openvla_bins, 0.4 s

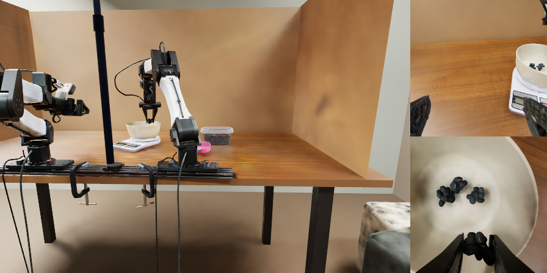R -271 -77 1207, -4 96 29, 96 -4 28, 21. L -547 -111 1054, 23 7 97, 97 5 -23, 96. Camera 290, 0 -98 -20

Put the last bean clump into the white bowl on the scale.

127 140 132 128 128 128 54 128 128 128 128 128 128 255
